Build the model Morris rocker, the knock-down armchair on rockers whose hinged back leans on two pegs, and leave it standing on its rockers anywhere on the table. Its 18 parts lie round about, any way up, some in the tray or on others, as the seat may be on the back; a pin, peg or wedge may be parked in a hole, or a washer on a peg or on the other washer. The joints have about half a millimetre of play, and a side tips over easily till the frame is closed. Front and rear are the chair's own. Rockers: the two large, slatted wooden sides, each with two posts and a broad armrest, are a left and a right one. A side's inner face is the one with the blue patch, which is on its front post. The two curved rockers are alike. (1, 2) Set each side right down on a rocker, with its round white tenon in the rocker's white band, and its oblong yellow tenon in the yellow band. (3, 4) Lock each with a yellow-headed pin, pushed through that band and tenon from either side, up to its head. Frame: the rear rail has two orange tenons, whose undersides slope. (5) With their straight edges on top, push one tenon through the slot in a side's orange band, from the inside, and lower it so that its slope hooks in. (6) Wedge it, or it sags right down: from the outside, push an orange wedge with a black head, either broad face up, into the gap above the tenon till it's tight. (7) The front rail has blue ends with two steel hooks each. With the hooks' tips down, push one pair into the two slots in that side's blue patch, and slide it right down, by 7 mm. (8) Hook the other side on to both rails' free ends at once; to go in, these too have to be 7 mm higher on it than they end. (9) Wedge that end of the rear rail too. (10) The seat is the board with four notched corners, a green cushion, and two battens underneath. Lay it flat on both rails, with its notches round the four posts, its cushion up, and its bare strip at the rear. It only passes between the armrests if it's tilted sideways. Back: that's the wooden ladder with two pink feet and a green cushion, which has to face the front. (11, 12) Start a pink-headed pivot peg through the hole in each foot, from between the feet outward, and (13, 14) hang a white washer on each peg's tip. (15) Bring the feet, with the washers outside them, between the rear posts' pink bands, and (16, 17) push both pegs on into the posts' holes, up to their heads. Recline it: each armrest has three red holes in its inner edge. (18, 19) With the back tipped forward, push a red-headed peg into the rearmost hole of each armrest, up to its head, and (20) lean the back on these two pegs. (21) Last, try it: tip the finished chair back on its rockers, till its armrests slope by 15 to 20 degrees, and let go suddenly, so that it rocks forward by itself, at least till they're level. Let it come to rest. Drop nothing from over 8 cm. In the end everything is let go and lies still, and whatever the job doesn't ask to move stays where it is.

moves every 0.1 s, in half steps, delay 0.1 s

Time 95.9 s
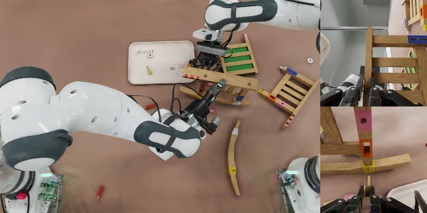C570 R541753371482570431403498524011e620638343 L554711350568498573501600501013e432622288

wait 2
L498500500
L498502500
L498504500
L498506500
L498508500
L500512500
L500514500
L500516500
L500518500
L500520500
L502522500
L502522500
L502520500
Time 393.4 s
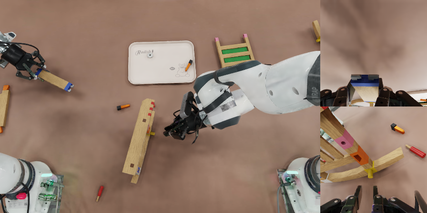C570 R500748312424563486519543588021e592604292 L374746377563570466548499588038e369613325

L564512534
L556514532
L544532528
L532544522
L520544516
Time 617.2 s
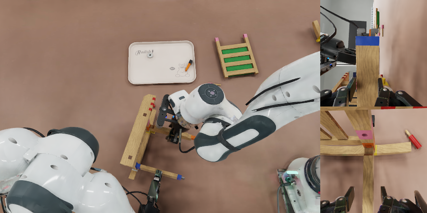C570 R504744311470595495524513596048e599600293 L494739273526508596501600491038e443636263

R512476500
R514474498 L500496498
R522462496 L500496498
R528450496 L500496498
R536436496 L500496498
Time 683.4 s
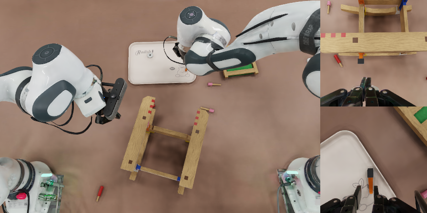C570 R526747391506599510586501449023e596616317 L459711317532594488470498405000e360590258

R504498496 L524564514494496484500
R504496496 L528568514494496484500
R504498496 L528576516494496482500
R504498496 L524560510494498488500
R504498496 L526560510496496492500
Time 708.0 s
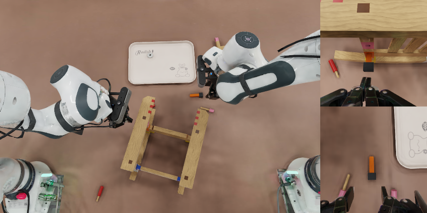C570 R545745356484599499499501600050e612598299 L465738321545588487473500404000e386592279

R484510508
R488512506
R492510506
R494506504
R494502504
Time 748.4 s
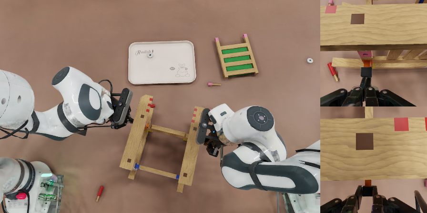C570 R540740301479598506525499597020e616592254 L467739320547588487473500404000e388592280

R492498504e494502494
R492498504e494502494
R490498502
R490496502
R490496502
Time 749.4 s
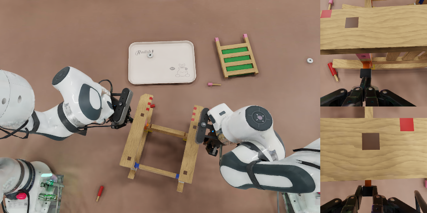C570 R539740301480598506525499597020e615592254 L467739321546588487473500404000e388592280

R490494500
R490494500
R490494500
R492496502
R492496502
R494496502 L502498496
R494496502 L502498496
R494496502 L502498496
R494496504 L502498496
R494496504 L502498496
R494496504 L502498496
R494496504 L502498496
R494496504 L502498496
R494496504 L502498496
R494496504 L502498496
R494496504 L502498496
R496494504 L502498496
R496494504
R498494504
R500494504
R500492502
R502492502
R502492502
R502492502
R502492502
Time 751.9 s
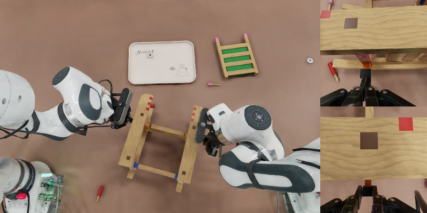C570 R539740301480598505525500597020e615592254 L467739320546588487473500404000e388592280

R502492504
R502492504
R502492504
R502494506
R502494508
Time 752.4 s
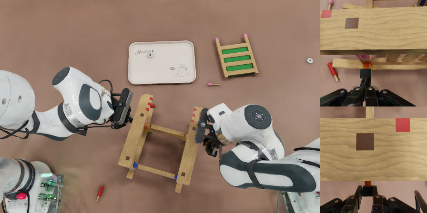C570 R539740300480598504525501597020e615592254 L467739320546588487473500404000e388592280

R502494510
R502494510
R502494510
R502494510
R502494510
R502494510
R502494510
R502492510
R504492512
R504490512
R502490512
R502490514506500500490
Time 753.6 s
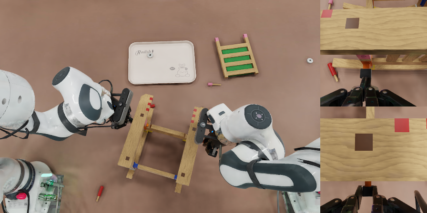C570 R539740300480598504525502597020e615592254 L467739320546588487473500404000e388592280

R502490514506500500490
R500490516506500500490
R498490516506500500490
R498490516506500500490e500508468
R496490516506500500490e498508468
R496490518506500500490
R496490518506500500490
R496490518506502502490
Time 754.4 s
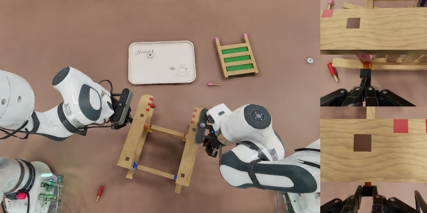C570 R539740300480598503525502597020e616592253 L467739320547588487472500404000e388592280

R496490518506502502490
R496490518506502502490
R496492518506502502490
R496492518
R496492514
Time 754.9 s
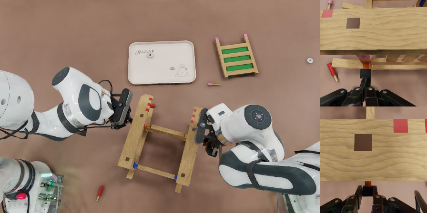C570 R539740300480598505525500597020e615593251 L467739320546588487472500404000e388592280

R496494512
R496494508
R496496506
R496496504 L504500502
R496496504 L504500502
R496496504 L504500502
R496496504 L504500502
R496496504 L504500502
R496496504 L504500502
R496496504 L504500502
R496496504 L504500502
R496496504 L504500502
R496496504 L504500502
R496496504 L504500502
R496498504 L504500502
R496498506 L504500502
R494498506 L504500502
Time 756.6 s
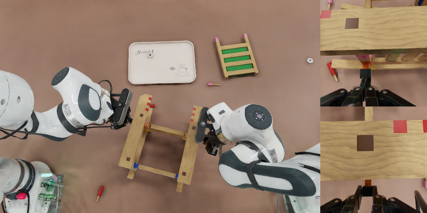C570 R539739302480598506525499597020e615593250 L467739320546588487473500404000e388592280

R494498506 L504500502
R492498506 L504500502
R490498506 L504500502
R490498506 L504500502
R488498504e494502498 L504500502
R488496504e494502496 L504500502
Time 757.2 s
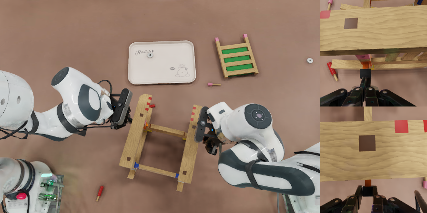C570 R539739302480598506525499597020e615593250 L467739320546588487473500404000e388592280

R488496502 L504500502
R490496500 L506498502
R490496500 L506498502
R490496500 L506498502
R490496500 L506498502
R490496500 L506498502
R490496500 L506498502
R490496500 L506498502
R490496500 L506498502
R490496500 L506498502
R490496500 L506498502
R490496500 L506498502
R490496500 L506498502
R488496500 L506498502
R488496500 L506498502
R488496500 L506498502
R486494500 L506498502
R484494500 L506498502
R484494500 L506498502
R482494500 L506498502
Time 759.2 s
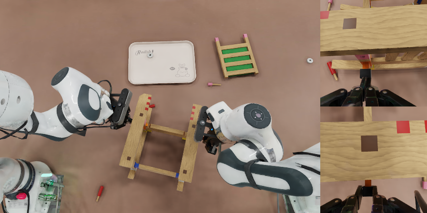C570 R539739303480598506525499597020e614594249 L466739320546588487473500404000e388592280

R482494500 L506498502
R482494500 L506498502
R482494498e494502498 L508498502
R482494498e496502498 L508498502
R482494498 L508498502
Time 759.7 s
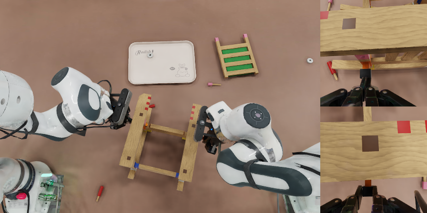C570 R539739303481598507525498597020e614594249 L466739320546588487473500404000e388592280

R482494498 L508498502
R482494498 L508498502
R482494498 L508498502
R482494498 L508498502
R482494498 L508498502
R482494498 L508498502
R482494498 L508498502
R482494498 L508498502
R482494498 L508498502
R482494498 L508498502
R482494496 L508498502
R482492496 L508498502
R480492496 L508498502
R480492496 L508498502
R478492498 L508498502
R476492498 L508498502
R476492498 L508498502
R476492498e494502498 L508498502
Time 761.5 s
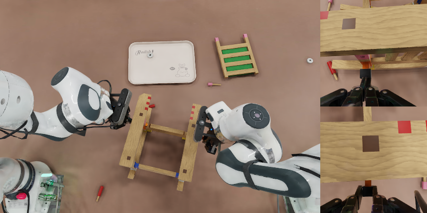C570 R539739303481598507525498597020e613594248 L466739320546588487473500404000e388592280

R474492498e494502496 L508498500
R474492498 L508498500
R476492496 L510498500
R476490496 L510496500
R476490496 L510496500
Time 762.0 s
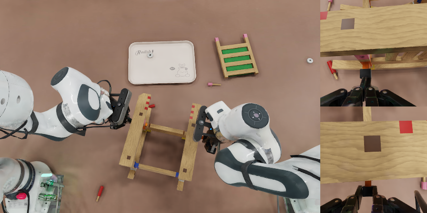C570 R539740303481598507525498597020e613595247 L466739320546588487473500404000e388592280

R476490496 L510496500
R476492496 L510496500
R476492496 L510496500
R476490496 L510496500
R476490496 L510496500
R476490496 L510496500
R476490496 L510496500
R476490496 L510496500
R476490496 L510496500
R478492496 L510496500
R478492496 L508498500
R482492496 L508498500
R484492496 L506498500
R486494496 L504498500
R490494496 L502498500
R492494496 L502498500
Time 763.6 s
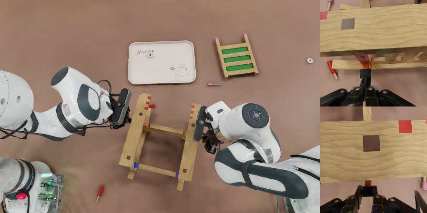C570 R539740303481598507525498597020e613595246 L466739320546588487473500404000e388592280

R494496496 L500500500
R498496496 L500500502
R500496496e506500494 L498500502
R504498496e506500494
R506498498
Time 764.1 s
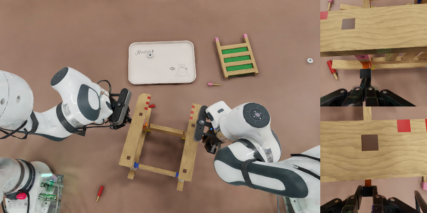C570 R539740303480598506525499597020e613595246 L466739320546588487473500404000e387592280

R508498498
R512498498
R512500498
R514500498
R514500498
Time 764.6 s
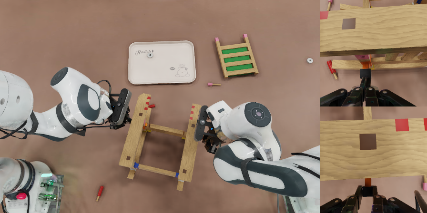C570 R539740303479598506525500597020e613595246 L466739320546588487473500404000e387592280

R514500498
R514500498
R514500498
R514500498
R514500498
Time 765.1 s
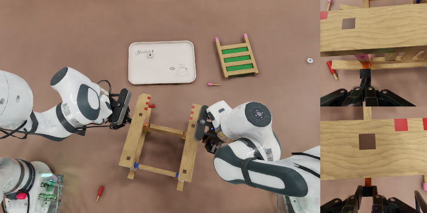C570 R539739303479598506525500597020e613595246 L466739320547587487472500404000e387592280

R514502498
R514506498
R514508498
R514508498
R514510498
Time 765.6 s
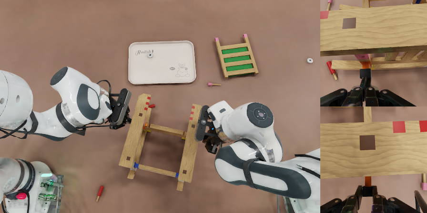C570 R539738303478597506525499597020e614595245 L466739320547587486472500404000e387592280

R514508498
R512508498
R506506498
R502504498
hold
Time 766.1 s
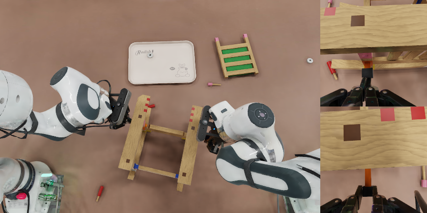C570 R541739303479598506526499597020e614595245 L466739320547587487473500404000e387592280

hold
hold
hold
hold
hold
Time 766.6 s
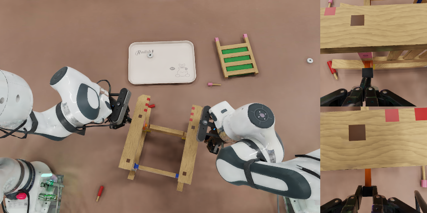C570 R540739303479598507525499597020e614595245 L466739320547587487473500404000e387592280

hold
hold
hold
hold
hold
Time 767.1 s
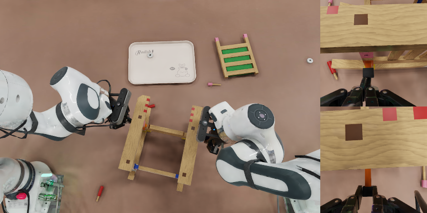C570 R540739303479598507525499597020e614595245 L466739320547587487473500404000e387592280

hold
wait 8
R496500498498498498490
R496498500
R494496500496496496490
R490496498496494494490
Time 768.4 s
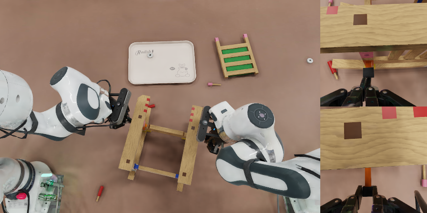C570 R541740303480598506526499597020e614595245 L466739320547587487473500404000e387592280

R490494498494494494490
R488494498494494494490
R490494500496494496490
R492494500498496496490
R492494500e496506486
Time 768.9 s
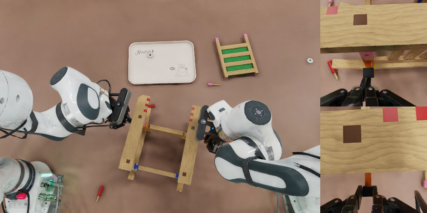C570 R540740303481598504524501597020e613595246 L466739320547587487473500404000e387592280

R490494498
R492492500
R492492502
R494492502
R494492502
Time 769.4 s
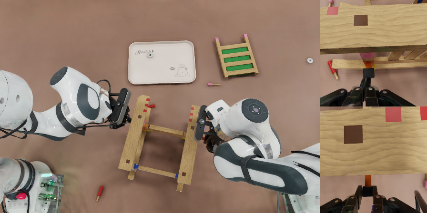C570 R540740302483598502523502597020e613595246 L466739320547587487473500404000e387592280

R494492502
R494492504
R494494504
R494494504
R496496502
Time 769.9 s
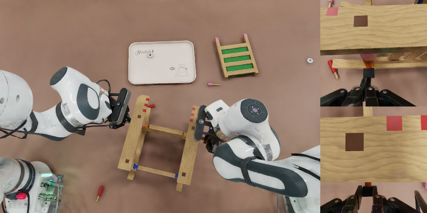C570 R540740302483599503522501597020e613596244 L466739320547588487473500404000e387592280

R496496502
R496498502
R496498502
R496498502
R496498502
R496498502
R496498502
R496498502
R496498502
R496498502
R496498502
R494498504
R494498504
R492498504
R490498506
R488498506
R488498506
R486498506
R486498506
R484498506e490502502
R484498508e488502500
R484496508
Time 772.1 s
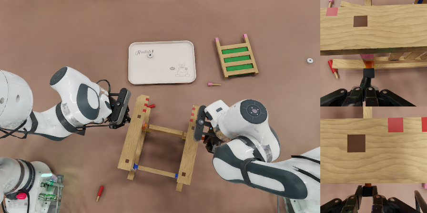C570 R540740302483599503523501597020e613596243 L465739321547588487473500404000e387592280

R484496506
R484494506
R484494506 L502500498
R484494506 L502500498
R484494506 L502500498
R484494506 L502500498
R484494506 L502500498
R484494506 L502500498
R484494504 L502500498
R484496504 L502500496
R484496504 L502500496
R484496504 L502500498
R484494504 L502500498
R486494504 L502500496
R488494504 L502500496
R490494504 L502500496
R492494502 L502500496
R494494502 L502500496
R496492502 L502500496
R498492502 L502500498
R498492502 L502500496
R500492502 L502500496
R500492502 L502500496
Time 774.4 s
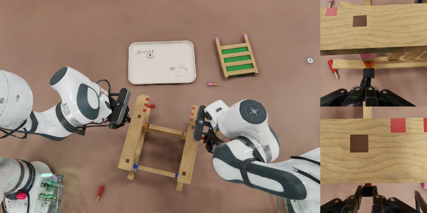C570 R540740303484599504523500597020e612596243 L465739321546588487473500404000e387592280

R500492502e504506480 L502500498
R500494504 L502500498
R500494504 L504500498
R500494504 L504500498
R500496504 L504500498
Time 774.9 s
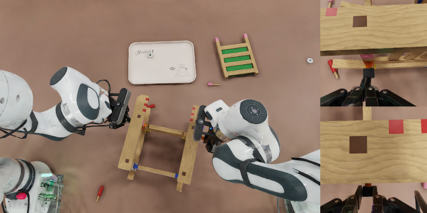C570 R540739303483599503523501597020e613597241 L465739321546588487473500404000e387592280

R500498504 L504498498
L504498498
L504498498
L504498498
L504498498
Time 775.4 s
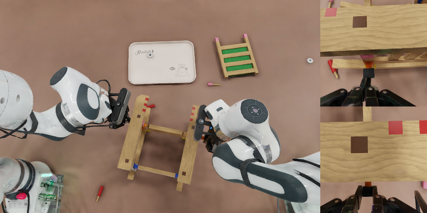C570 R540739303483598504523500597020e613597240 L465739321546588487473500404000e387592280

L504498498
L504498498
L504498498
L504498498
R500500504 L504498498
R498502504 L504498498
R498502504 L504498498
R496502506 L504498498
R496502506 L504498498
R494502506 L504498498
R492502506 L504498498
R492502506 L504498498
R490502506e488502502 L504498498
R490502508e486504502 L504498498
R488502508 L504498498
R488502508 L504498498
R488502508 L504498498
R488502506 L504498496
R488502506 L504498496
